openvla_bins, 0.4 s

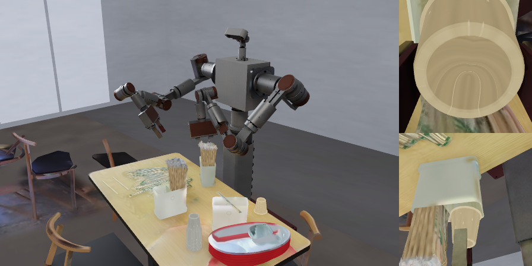R -212 -1 1950, 55 80 24, 11 -35 93, 82. L 34 80 1947, 13 93 35, 99 -15 3, 42. Camera 933, 0 -94 -34

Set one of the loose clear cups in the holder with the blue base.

128 128 128 128 128 128 250 130 155 137 126 125 137 111
